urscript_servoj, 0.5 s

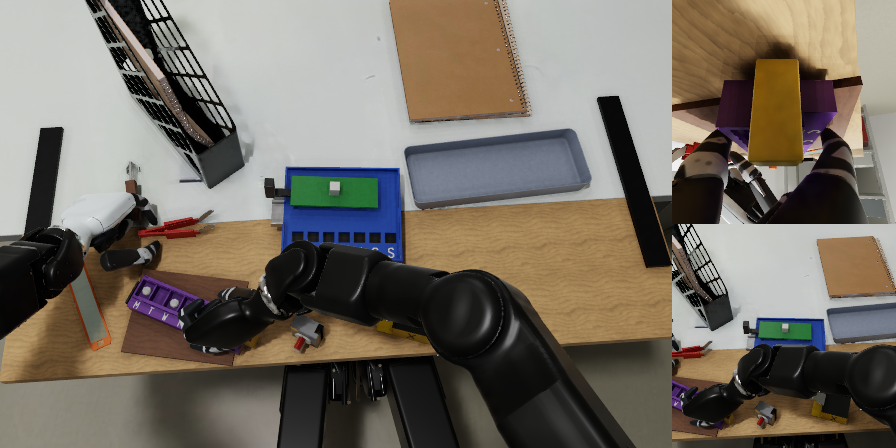R joints -82 11 117 49 -84 0 -41, 377 240 15, 27 65 -71, -92 38 0, 67, tips 12 22 209, 17 105 203, -3 54 137, -25 64 135, -47 75 135. L joints -67 57 -104 25 -22 -2 11, 521 327 9, 10 -63 -77, 99 17 0, 28, tips 7 51 190, 16 132 185, 25 88 133, 47 95 126, 69 106 120. Camera 119 51 891, 42 0 -91, -1 -100 0
servoj([-1.4361, 0.1927, 2.0433, 0.8558, -1.4665, -0.0004, -0.7118]) # right
rq_move(79) # right
set_thumb([0.012, 0.022, 0.209]) # right
set_index([0.017, 0.105, 0.203]) # right
set_middle([-0.003, 0.054, 0.137]) # right
set_ring([-0.025, 0.064, 0.135]) # right
set_little([-0.047, 0.075, 0.135]) # right
servoj([-1.1615, 0.9940, -1.8171, 0.4443, -0.3768, -0.0339, 0.1995]) # left
rq_move(180) # left
set_thumb([0.007, 0.051, 0.190]) # left
set_index([0.016, 0.132, 0.185]) # left
set_middle([0.025, 0.088, 0.133]) # left
set_ring([0.047, 0.095, 0.126]) # left
set_little([0.069, 0.106, 0.120]) # left

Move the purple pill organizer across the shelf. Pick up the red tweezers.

servoj([-1.4245, 0.1911, 2.0021, 0.8503, -1.5126, -0.0215, -0.6975]) # right
rq_move(158) # right
set_thumb([0.010, 0.034, 0.210]) # right
set_index([0.015, 0.098, 0.204]) # right
servoj([-1.1573, 0.9938, -1.8171, 0.4480, -0.3715, -0.0402, 0.2083]) # left
rq_move(255) # left
set_thumb([0.009, 0.062, 0.194]) # left
set_index([0.017, 0.125, 0.183]) # left
